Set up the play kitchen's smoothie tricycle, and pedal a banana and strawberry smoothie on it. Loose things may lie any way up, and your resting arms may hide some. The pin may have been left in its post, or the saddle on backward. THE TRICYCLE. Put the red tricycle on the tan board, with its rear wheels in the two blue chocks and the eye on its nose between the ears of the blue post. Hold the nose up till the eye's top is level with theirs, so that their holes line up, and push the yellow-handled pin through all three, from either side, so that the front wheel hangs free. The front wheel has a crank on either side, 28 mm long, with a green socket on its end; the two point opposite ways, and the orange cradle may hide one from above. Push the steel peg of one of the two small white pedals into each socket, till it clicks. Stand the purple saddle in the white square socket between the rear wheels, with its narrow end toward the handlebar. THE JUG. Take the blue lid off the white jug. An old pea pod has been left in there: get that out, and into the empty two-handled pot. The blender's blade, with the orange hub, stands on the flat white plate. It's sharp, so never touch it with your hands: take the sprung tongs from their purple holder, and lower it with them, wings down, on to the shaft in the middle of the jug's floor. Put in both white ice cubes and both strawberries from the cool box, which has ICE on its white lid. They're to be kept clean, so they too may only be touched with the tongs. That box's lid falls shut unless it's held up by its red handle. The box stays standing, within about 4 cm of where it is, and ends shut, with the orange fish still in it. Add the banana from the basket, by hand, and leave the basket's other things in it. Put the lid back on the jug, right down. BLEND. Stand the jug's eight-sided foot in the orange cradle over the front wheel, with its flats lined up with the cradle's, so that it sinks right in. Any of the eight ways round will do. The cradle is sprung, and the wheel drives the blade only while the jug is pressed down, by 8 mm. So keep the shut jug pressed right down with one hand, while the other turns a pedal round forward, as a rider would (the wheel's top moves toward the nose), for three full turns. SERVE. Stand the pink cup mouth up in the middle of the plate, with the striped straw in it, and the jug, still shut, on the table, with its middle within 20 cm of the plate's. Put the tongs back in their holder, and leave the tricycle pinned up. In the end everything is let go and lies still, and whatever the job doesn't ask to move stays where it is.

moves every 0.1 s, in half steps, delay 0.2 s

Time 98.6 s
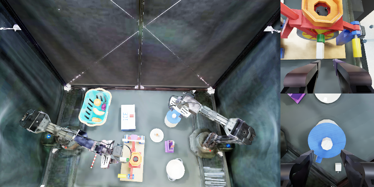C564 R564768344497600498429499571051 L472772271552583480509518598018

L486526438522512491493
L491522453517510493500
L502516456515510494496
L511514460514508493500
L508514460512506494500
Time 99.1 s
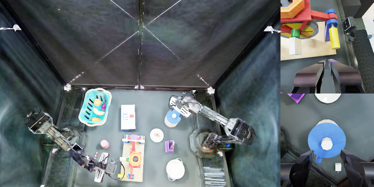C564 R564768344497600498429499571051 L468776257555582486518505598001

L515506472509506495500
L522504486505504497500
L522502495
L523500501
L522498504
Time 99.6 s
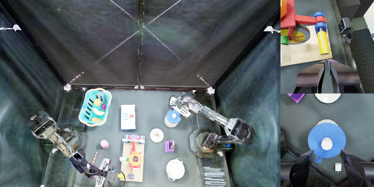C564 R564768344497600498429499571051 L470778250557581488521499598000

L520496503
L521496505
L522498502
L522498507
L516498505
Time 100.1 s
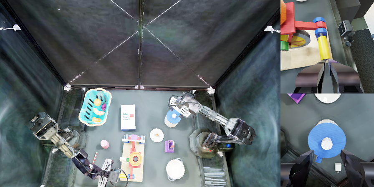C564 R564768344497600498429499571051 L473777250557581488522498598000

L509498504
L509498504
L509498504
L508498503
L507498505
L507496505
L507498505
L507498505
L507498505
L505498506
L507496505
L507496505
L508498507
L507498505
L505498506
L506496503
L507498505
R500526500502498499500 L478490505
R499552498501496497500 L448482504
R499550498 L447486503
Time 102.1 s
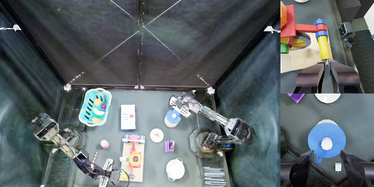C564 R564769344497600498429499571051 L475777250557581489522499598000

R500546496 L447480519504502503500
R499548494 L450470537504500507500
R499550494 L445466546504498507500
R500532496 L447464550505498509500
R500516496 L449466554505500509500
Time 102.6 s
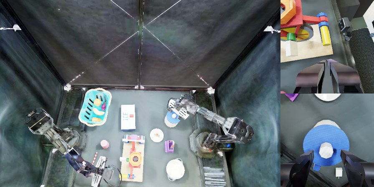C564 R564778345498600498429499570051 L465771254557582489521499598000

R502508495 L449464558504498512500
R500506496 L467480544505498509500
R502504495 L468480546505496509500
R503500496 L462472549505498509500
R501498497500500500500 L455462557505498509500
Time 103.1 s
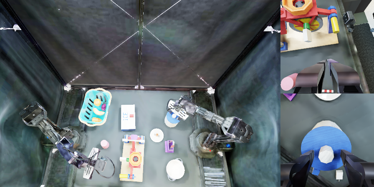C564 R564781344498600498429499570051 L455762263552585490521499598000

L470476542504498507500
L471472540502498508500
L465466545503498510500
L460454552502496508500
L473470539503496505500
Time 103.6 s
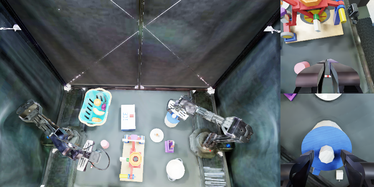C564 R564781344498600498429500570051 L447755273548587491521498598000

L472470537504498507500
L466464543503498510500
L462460549503498510500
L472472537502498508500
L477476530501498506500
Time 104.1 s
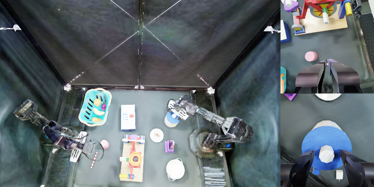C564 R564781344498600498429499570051 L438747283544589492521498598000

L480478526504498507500
L482480525504498507500
L484484522501498506500
L490488519
L492490515502498504500
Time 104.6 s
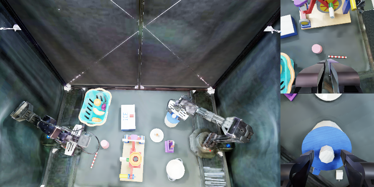C564 R564781344498600499429499570051 L433741290541591493520498598000

L495492512
L494494510503500505500
L495494512503498505500
L494494510501500506500
L497496508
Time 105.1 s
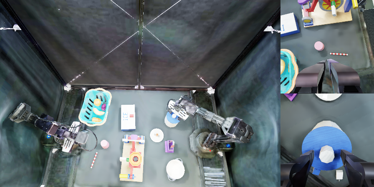C564 R564781344498600498429499570051 L430738293541591494520498598000

R502502499500500500460 L500500504
R500502500500500500460
R500500500500500500462 L504502498
R498500501501500502474 L504502500
R500500500500500500474 L504504500
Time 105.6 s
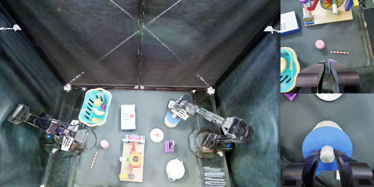C564 R564781344498600498429500570028 L429737294540592494520498598000

R500500500500500500474 L504504500
L504504500
L504504500
L504504500
L504502500
L504502500
L504502500
L504504500
L504506498
L504504500
L504504500
L504504500
L504504500
L504504500
R500480500 L504504498
R500460500 L504504498
R484436513 L504504498
R469424523 L504504498
R450444537502498504490 L504504500
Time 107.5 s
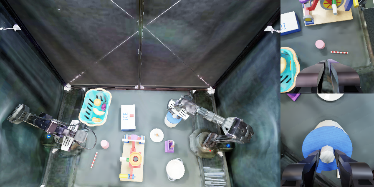C564 R564778344499600497429501570028 L429737294540592494520498598000

R436470547 L504504498
R429484550 L504504500
R450488535 L504504500
R451498532502496504490 L504504498
R443508538502494504490 L504504500
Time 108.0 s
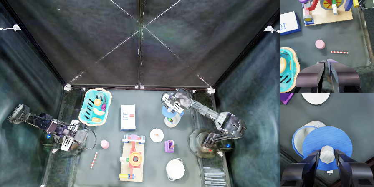C564 R554770351499600497429501570028 L429737294540592494520498598000

R429514546502494504490 L504504500
R449506531504496503490 L504504500
R449510531504496503490 L504504498
R441512538505494504490 L504504498
R431520545503494505490 L504504500
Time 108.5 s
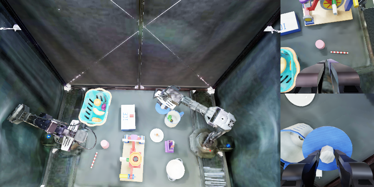C564 R544775359499600497428502569028 L429737294540592494520498598000

R450508530503496505490 L504504500
R450510530505496504490 L504504500
R442516537505496504490 L504504498
R434524541505494504490 L504504498
R450510530505494504490 L504504498
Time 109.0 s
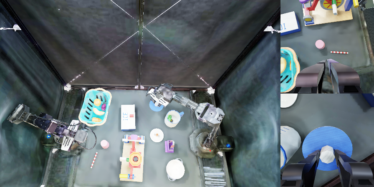C564 R533781366499600497427502568028 L429737294540592494520498598000

R454514528505494504490 L504504500
R447522532505496504490 L504506498
R443528534505496504490 L504504498
R457516525503496505490 L504504500
R464512521505496504490 L504504500
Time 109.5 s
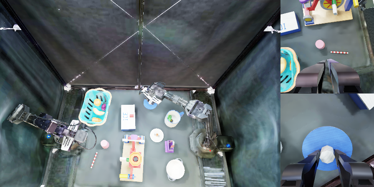C564 R524790373500600497426502567028 L429737294540592494520498598000

R466510518505496504490 L504504498
R468510517505496506490 L504504498
R471502513505496506490 L504504500
R476498510504496507490 L504506500
R477494508504496507490 L504504500
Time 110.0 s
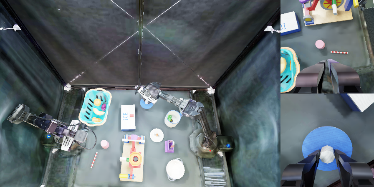C564 R518798377500600496426503567028 L429737294540592494520498598000

R479490511505496506490 L505504497
R480490510505496504490 L504504500
R480490508505496504490 L504504498
R479490507505496504490 L504504498
R486486507505496504490 L504504500
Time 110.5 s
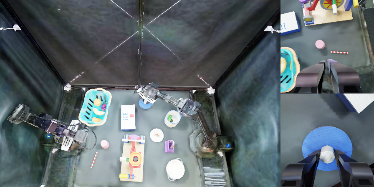C564 R516801379500600497425502566028 L429737294540592494520498598000

R486480503503496505490 L504504498
R486476503504496507490 L504504498
R488476504505498506490 L504504498
R488474504505498506490 L504504498
R490476503505498504490 L504506498
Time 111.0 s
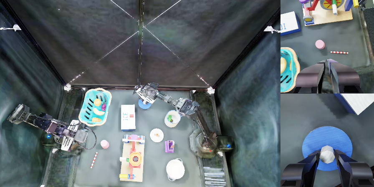C564 R515803379500600496425502566028 L429737294540592494520498598000

R490476503505498504490 L504504498
R490474503503498505490 L504504498
R490476503503498505490 L504504498
R490474503503498505490 L504506500
R490474503505498504490 L504504500
R490476503505498504490 L504504498
R490476503505498504490 L504506498
R488476504505498504490 L504504500
R488474504505498506490 L504504498
R490476503504498507490 L504504500
R488474502504498507490 L505504497
R491476500503498505490 L504504498
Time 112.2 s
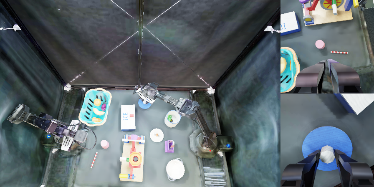C564 R515803379500600497425502566028 L429737294540592494520498598000

R493474504505498504490 L504504498
R492474502505498504490 L504504498
R491476500505496506490 L504504500
R489474501508494507490 L504506500
R494476501507496505490 L504506500
R496472500505498506490 L504504498
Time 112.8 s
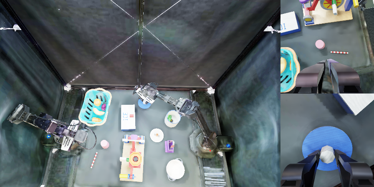C564 R514803379499600497425501566028 L429737294540592494520498598000

R494478501505498506490 L504504500
R494484501505498504490 L504504500
R492486502503498505490 L504504500
R494490501503498505490 L504504498
R493496499503498505490 L504504500
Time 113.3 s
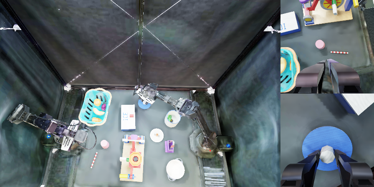C564 R514805380499600498424500565028 L429737294540592494520498598000

R494498501 L504504500
R496496500 L504504498
R496490500 L504504500
R496486500 L504504498
R494480501 L504504500
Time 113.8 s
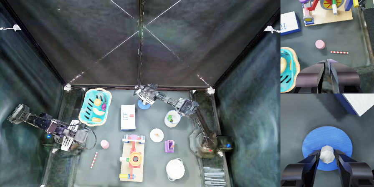C564 R514807380498600498424499566028 L429737294540592494520498598000

R492478502 L504504498
R492478502503498505516 L504504500
R491476505503498505516 L504504498
R489476506505498504514 L504504500
R489476506505498504500 L504504500
R491476505505498504500 L504504498
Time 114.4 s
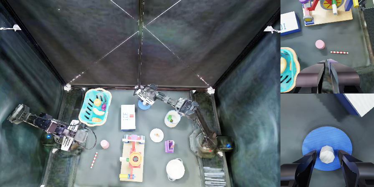C564 R514808379498600498425500566041 L429737294540592494520498598000

R491476505503498505500 L504506498
R491478505505498504500 L504504498
R491476505503498505500 L504504500
R489476506505498504500 L504506498
R489476506505498504500 L504504498
R491476505505498504500 L504504500
R490478503503498505500 L504506498
R490476503503498505500 L504504498
R491476505503498505500 L504504498
R488476504505498504500 L504504498
R491478505505498504500 L504504498
R491476505505498506500 L504504498
R489476506504498507500 L504504500
R491478505503498505500
R493476504
R495478503
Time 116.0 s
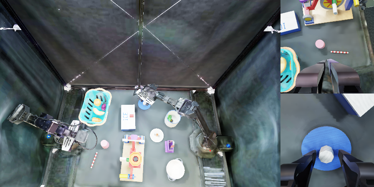C564 R514807379498600498425500566042 L430737294539592494520498598000

R493476504505498504500
R493476504505498504500
R494478505
R493476504505498504500
R493476504505498504500
R493478504
R493476504503498505500
R494450501502498504500
R498422501500498500500
R522416509496500502500
R545416517495504507500
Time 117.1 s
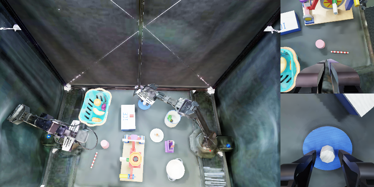C564 R515806379500600497425502566042 L430738294538592494520498598000

R557426527494506510500
R572440526491508509500
R576454517490506507500
R581456512488506508500
R556462507493506508500
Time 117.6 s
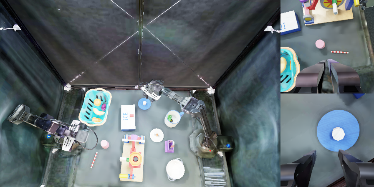C564 R525797381499599489427507568042 L430738294538592494520498598000

R556462505494506510500
R564464498492506511500
R575460497490508512500
R558466504494506510500
R559468496495508512500
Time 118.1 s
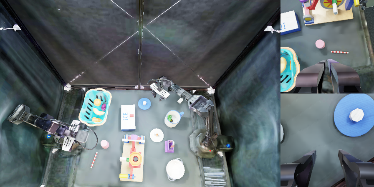C564 R540794382495598479430511570042 L430738294538592494520498598000

R561468484491506514500
R573466485490510516500
R557470493495508512500
R555472485495508512500
R557472471492508515500
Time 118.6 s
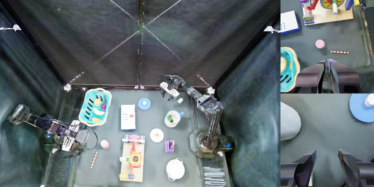C564 R555791380486595472434513574042 L430738294538592494520498598000

R571472468491512518500
R556476482496510513500
R551476473495512516500
R551478460494512519500
R562476454494516523500
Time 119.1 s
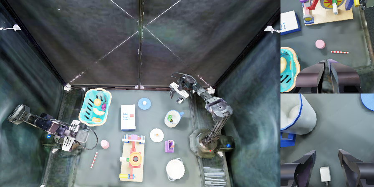C564 R568788375476591466438512578042 L430738294538592494520498598000

R547480469498512517500
R541482463498512517500
R535484455497512520500
R540484455498514522500
R532486466498512517500
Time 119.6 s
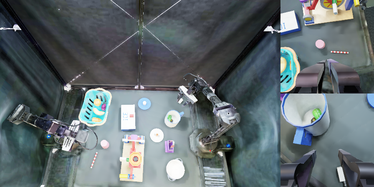C564 R578785367461585465444509583042 L430738294538592494520498598000

R519488468499510516500
R514492470501510515500
R513492473502510512500
R510492479501508511500
R507494483503506510500
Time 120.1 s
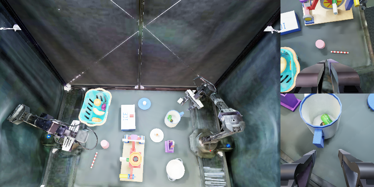C564 R584783360449579467451505587042 L430738294538592494520498598000

R506496481502506508500
R507494483502506508500
R508496485502506508500
R504496487502504508500
R500496491501502506500
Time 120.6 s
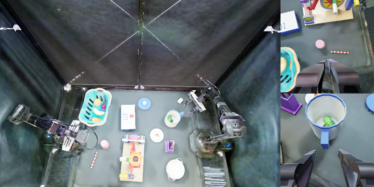C564 R586783356443577470456502590042 L430737294538592494520498598000

R498496496
hold
hold
hold
hold
hold
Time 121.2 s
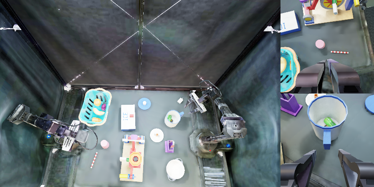C564 R587782355441575471457500590042 L430737294538592494520498598000

hold
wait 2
R487518493
R477532490
R471536488499498498500
R478526491
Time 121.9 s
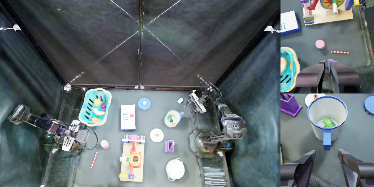C564 R586783354440575472457499591042 L430737294538592494520498598000

R482522491
R483522493
R484522490
R484520490
R486518494
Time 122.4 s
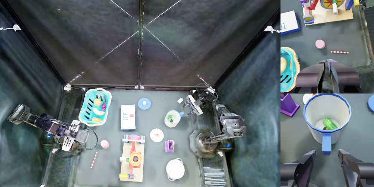C564 R582789353440575472457500590042 L430737294538592494520498598000

R487516493
R487514493
R490510494
R493508495
R498502496
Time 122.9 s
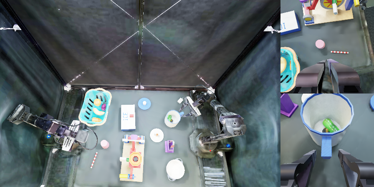C564 R580791352440575472457500590042 L430737294538592494520498598000

R499498498
R499500498500500500460
R500500500500500500460
R500500500500500500472
R500500500500500500485
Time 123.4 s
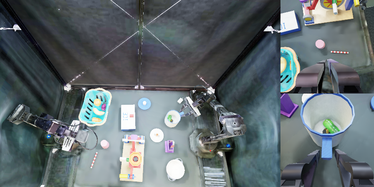C564 R580792351440575472457500590023 L430737294538592494520498598000

R500500500500500500485
R499500498500500500484
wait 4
R499478498
R501456502
R496434502503496501490
R493422504505494502490
R478406498513484502490
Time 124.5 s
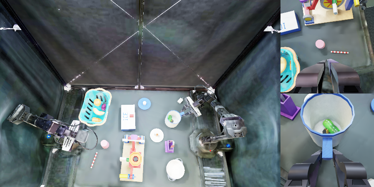C564 R580788350440575471457501590017 L430737294538592494520498598000

R462394493519474502490
R449398484525464501490
R447406480528460501490
R448418478529460503490
R448428478529462503490
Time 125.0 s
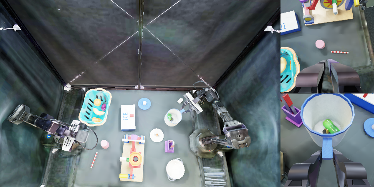C564 R574769348444578470443491582017 L430737294538592494520498598000

R449438475529462503490
R448444473529462503490
R449450472529462503490
R449454470529462503490
R448458466528460506490
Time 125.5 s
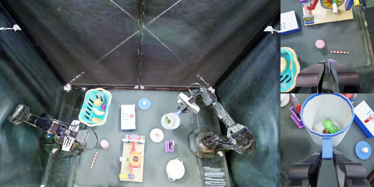C564 R564756341452583470423476559017 L430737294538592494520498598000

R450462465530460505490
R451466462530462505490
R450470461530462505490
R454470459531462507490
R456472458531462507490
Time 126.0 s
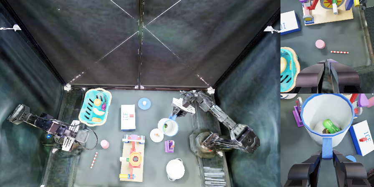C564 R555750332460588473410467528017 L430737294538592494520498598000

R456472455529462508490
R455474453529460508490
R457474448529460508490
R457474448529460508490
R461474446531460507490
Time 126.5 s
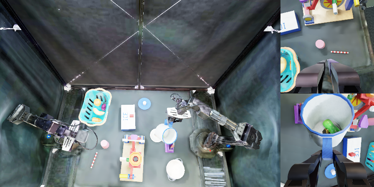C564 R548748321465591479407463494017 L430737294538592494520498598000

R462476445529460508490
R463480442529462508490
R465482441529462508490
R468484438529462508490
R470486437529462508490
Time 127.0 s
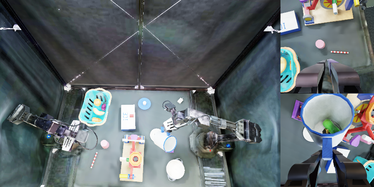C564 R542745309468594488415466460017 L430737294538592494520498598000

R471488436527462509490
R472494433527462509490
R476500431527462509490
R479504430527462509490
R483512428527462509490
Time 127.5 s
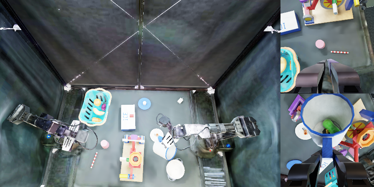C564 R539746295469595497432476431017 L430737294538592494520498598000

R487522428526462507490
R491536430526464507490
R495542437523468506490
R495534451519474506490
R494530463513482504490
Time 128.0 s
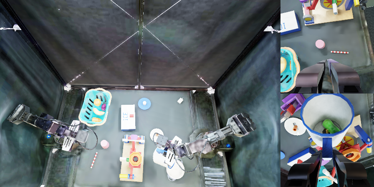C564 R538752280466594506455489411017 L430737294538592494520498598000

R492528472510486506490
R494524476507488505490
R493518479507490505490
R493516483506492503490
R493514486506494503490
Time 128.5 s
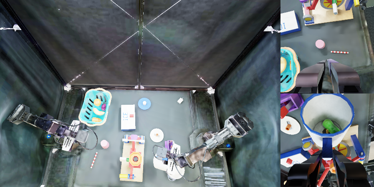C564 R538759273464593509467496406017 L430737294538592494520498598000

R494512485505494504490
R494508485503494505490
R493508486505492504490
R493506486503494505490
R493502490502496504490
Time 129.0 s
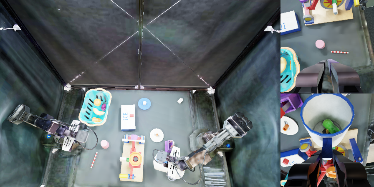C564 R538763271464593510471499404017 L430737294538592494520498598000

R494498492
R493496495
R493496495
R494494497
R493494495
R493496495
R493494495
R493496495
R493494495
R493496495
R493494495
R493496495
R506490490506498520490
R519486485509500536490
R530478480511496546490
